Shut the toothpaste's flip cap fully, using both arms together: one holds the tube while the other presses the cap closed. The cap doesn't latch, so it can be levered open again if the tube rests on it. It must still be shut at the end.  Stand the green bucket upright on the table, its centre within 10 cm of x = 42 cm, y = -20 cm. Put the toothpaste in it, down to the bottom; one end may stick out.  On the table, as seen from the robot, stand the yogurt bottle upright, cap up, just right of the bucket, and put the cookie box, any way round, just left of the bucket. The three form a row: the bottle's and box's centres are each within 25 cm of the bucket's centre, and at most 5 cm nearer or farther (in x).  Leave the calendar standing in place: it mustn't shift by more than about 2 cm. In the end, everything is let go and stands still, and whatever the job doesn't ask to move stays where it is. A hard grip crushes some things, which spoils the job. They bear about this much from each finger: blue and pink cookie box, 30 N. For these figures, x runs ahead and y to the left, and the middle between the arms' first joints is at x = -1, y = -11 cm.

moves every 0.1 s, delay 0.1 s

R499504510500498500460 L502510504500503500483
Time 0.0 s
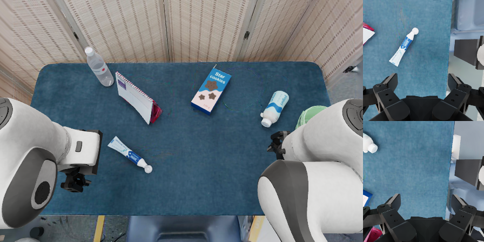C568 R558652276500600500500500400085e558567158 L434652279501600501498501400085e432567161

R498509519500496500460 L503520508500506500483
R498512526500495500462 L507540516500510500487
R498511526499495500471 L508550521500514500500
R498513535500492500481 L510558524500516500500
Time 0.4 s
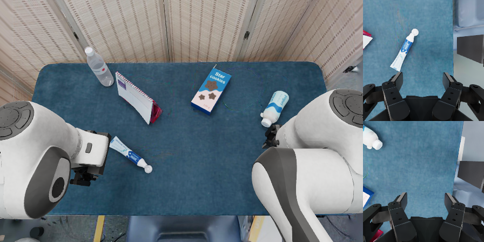C568 R557656283500600500506500400059e558563167 L436662283501600501486501401068e431564169

R497518545500489500490 L509559525500516500500
R497526556500488500500 L510560526500516501500
R497526559499488500500 L510560526500517501500
R495523560500488500500 L510555525500516500500
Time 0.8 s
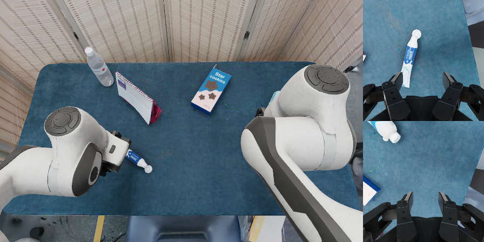C568 R556665302500600501522501402044e558560189 L441688293500600500462501407068e432560194

R495523559500488500500 L508550523500514500500
R495524558500488500500 L506537517500510500500
R496525558499487500500 L506528513500507500500
R495525559499487500500 L504517509500506499500
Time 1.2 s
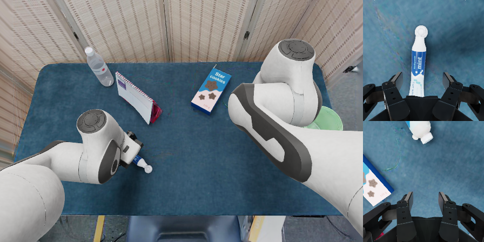C568 R554675326501600501539500408044e557563217 L444707300500600500446500416068e435563218

R495524559500488500500 L503515508500505499500
R495524559500488500500 L502509505
R495524559499487500500 L501504503
R496525559499487500500
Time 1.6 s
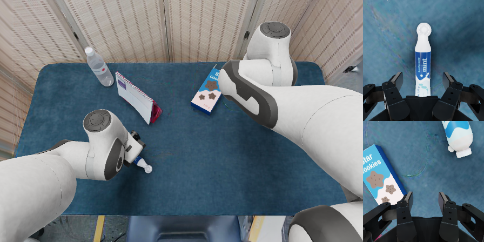C568 R552686350501600501556500417044e556575240 L445712303500600500441500419068e437565225

R496525559499488500500
R496524559499488500500
R496524559499487500500
R496523556500488500500
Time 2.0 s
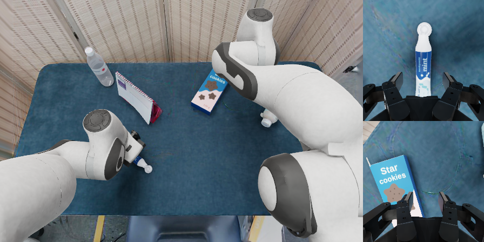C568 R550697374501600500571500430044e555595260 L445712303500600500441500419068e437565225

R498513533499494500500
R498508526499495500500
R498504521500495500500
R498509524500496500500
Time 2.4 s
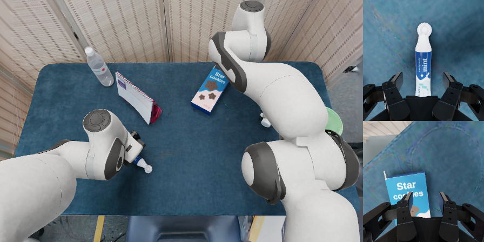C568 R549702389501600500578500438044e555618270 L445712303500600500441500419068e437565225

R500511516499497500500
R499508517504495500500
R499504511504496500500
R499503504e500505500
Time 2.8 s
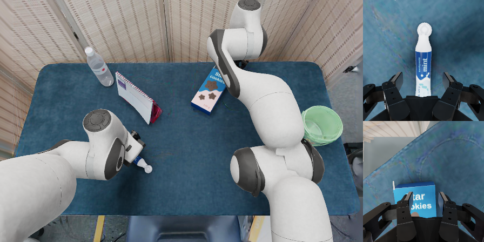C568 R549706396500600503582502442044e554639274 L445712303500600500441500419068e437565225

Re500503500
R501498500
hold
hold
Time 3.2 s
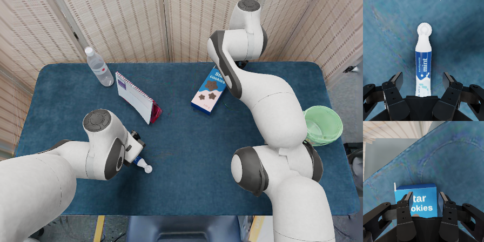C568 R549706396500600504582502443044e555640274 L445712303500600500441500419068e437565225

hold
hold
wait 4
R500502506504499497492 L499509500
R500503508506498496492 L499509500
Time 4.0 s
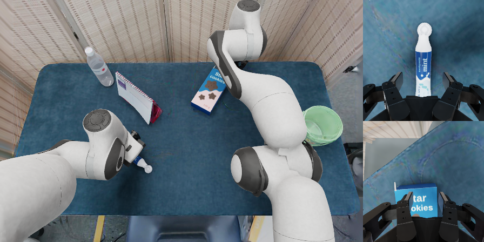C568 R549706397501600504582502443043e555638274 L445712303500600500441500419068e437565226

R498506513511497492494e500452496 L499517501
R499508516515496489500e496454495 L500518501
R497511521518495487500 L500521501
R496522515513497491500 L500519502
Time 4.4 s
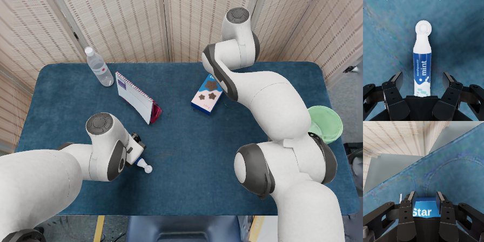C568 R549708404512597522585501448036e554627273 L444718302500600500441500419068e437567230

R499525509508499494500 L500517502
R504523504503499497500 L500510501500500501460
R501521503 L500506501500500501460
R498513501 L500501502500500501460
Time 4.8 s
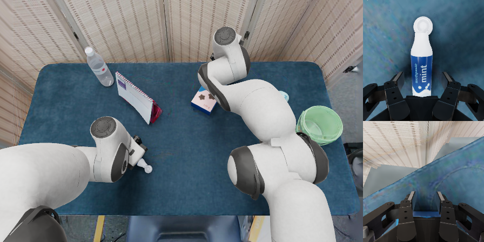C568 R548718407519593532587499450036e551630273 L444724303500600500441500419059e438570236

R499504501 L500501501500500500460
L499501500500500500460
L499501500500500500462
L499501500500500500462
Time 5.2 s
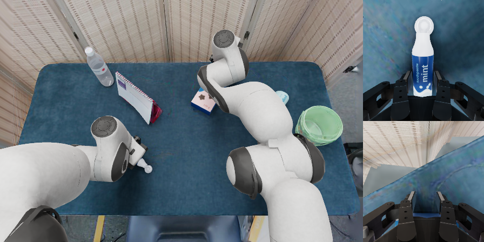C568 R548721407519593533587500450036e551633273 L445724303500600500441500419038e438570236

L500501500500500500462
hold
hold
hold
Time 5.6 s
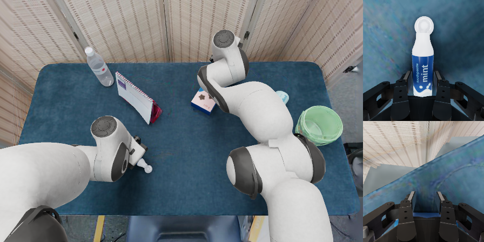C568 R548721407519593532587499450036e551633273 L444724303500600500441500419038e438570236

hold
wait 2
L500487500498495494490
L501473500496490487490
L500453500494487479490
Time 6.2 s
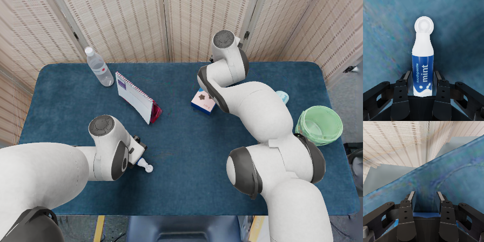C568 R548721407519593532587499450036e551632273 L445722303505600498446501416038e437569234

L501444499493484475490
R497500494 L504443499492483473490
R494499488500501501500 L503445501493483474490
R489499478498502502500 L503446501493483475490
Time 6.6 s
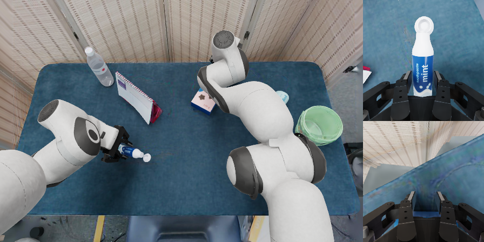C568 R547721406519593532587500450036e551630273 L445700303541591493470506405038e431563220

R488499473496503502500 L502446500493483475490
R486501469495504503500 L502454499494486479490
R485501468495504503500 L501462500495488483490
R485501467494504504500 L503475500496492489490
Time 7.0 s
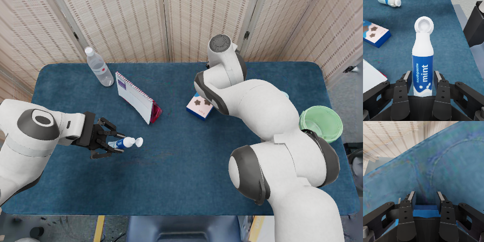C568 R542721395517595526584500446036e549618270 L446679303570572498495503400038e429561213

R485500467494504504500 L501480500498495492490
R483500468495503504500 L500490499499497496490
R482500469495502504500 L500495499
R481501469495501504500
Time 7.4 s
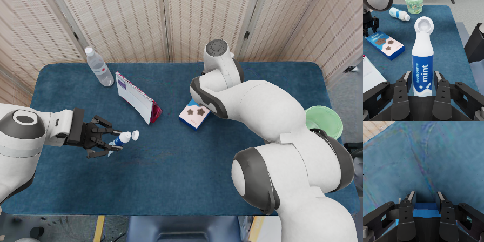C568 R535721382513598518582500442036e548608267 L446673303577564502502500400038e428561211

R482501470494501504500
R481501469495501503500
R480500470495500503500
R479500471495500504500
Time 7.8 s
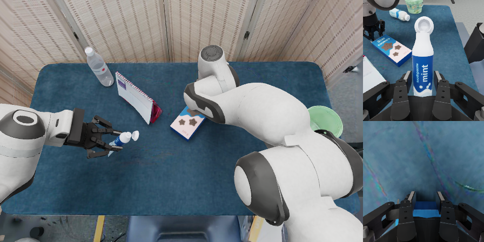C568 R526721369508599510581499441036e548601263 L446673303577564502502500400038e428561211

R480500472495499504500
R480500472496499503500
R479500471496499503500
R478500471497498503500
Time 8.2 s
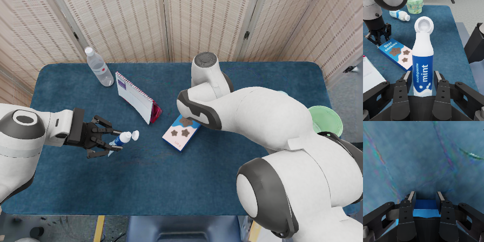C568 R517721357503600504582499443036e547596260 L446673303577564502502500400038e428561211

R479501473498497502500
R479501473499496501500
R479500473499496501500
R482499476499497501500
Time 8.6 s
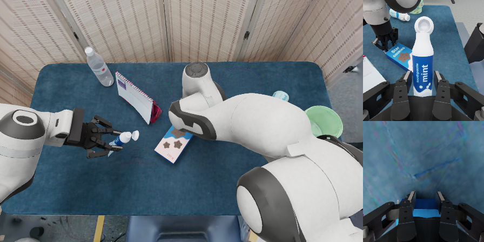C568 R507721345501600501585499447036e545591256 L446673303577564502502500400038e428561210

R486500480500498500500
R493501491
R498501498
R503500502
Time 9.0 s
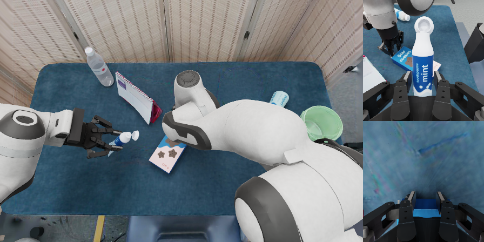C568 R502721338501600500587500450036e543588253 L446673303577564502502500400038e428561210

R503500502
hold
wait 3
R504485509500503501500
R508470516501507501500
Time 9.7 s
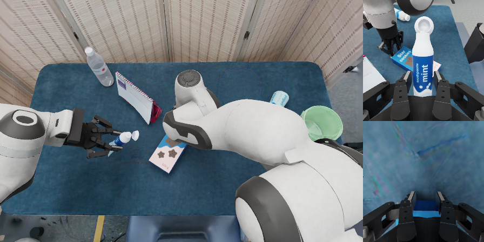C568 R503720339501600501586500449036e544588253 L446673303577564502502500400038e428561210

R524454511501511501516
R534451499501513501516
R547460487501512501513
R553468483502512501500
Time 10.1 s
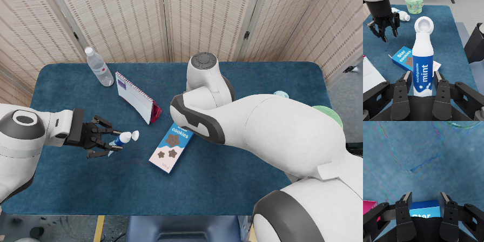C568 R514702343499600503577502436050e548580245 L446673303577564502502500400038e428561210

R558479481502512502500
R560483482502513502500
R561491482502512502500
R561495482502512501500
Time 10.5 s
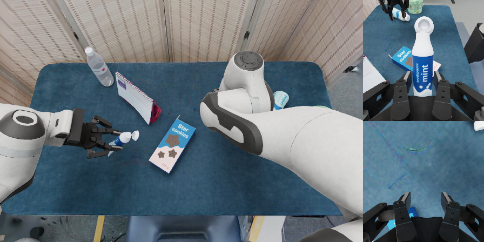C568 R539693335498600505563505422052e556570232 L446673303577564502502500400038e428561210

R561500481502512501500
R561500482502512501500
R561500483503512502500
R561500483502511502500
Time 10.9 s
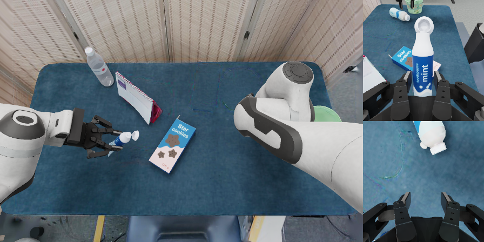C568 R566692328498600509547508412052e561566225 L446673303577564502502500400038e428561210

R561500482502511501500
R561500483502512501500
R561500483502512501500
R562500483502512502500
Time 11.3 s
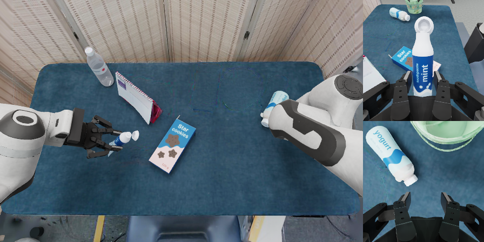C568 R593692320499599512530511405052e566565221 L446673303577564502502500400038e428561210

R561500484502512501500
R561501484502511501500
R556502486502510501500
R551501489502510501500
